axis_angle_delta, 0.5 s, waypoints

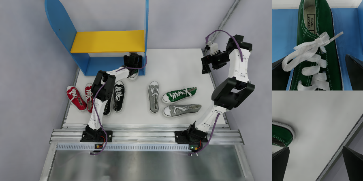R 402 -435 188, 41 22 -89, 47 -88 -1, 86. L 570 71 59, 89 0 -46, 0 -100 1, 85. Camera -110 24 859, 47 3 -88, 0 -100 -3

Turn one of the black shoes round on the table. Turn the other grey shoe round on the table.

right position: -5.2 13.0 -1.9; rotation: -0.03 0.04 -1.00 20.9; gripper: 8.6
left position: -3.7 0.6 1.9; rotation: -0.07 -0.92 0.37 5.6; gripper: 8.6
